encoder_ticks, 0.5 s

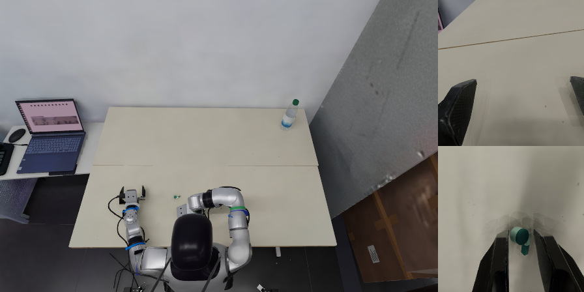R joints -103 -16 95 -1 73 67 19, 218 15 24, -2 -1 -100, 98 19 -2, 18. L joints -8 25 20 12 -10 4 -14, 348 335 30, 96 17 -23, 12 -97 -20, 82. Camera -101 -49 1150, 52 -3 -85, -2 -100 2
878,1871,3131,2037,2882,2815,2262,18,1960,2328,2275,2189,1939,2098,1893,82

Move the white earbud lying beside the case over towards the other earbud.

873,1900,3180,2044,2794,2742,2323,0,1960,2328,2275,2189,1939,2098,1893,82
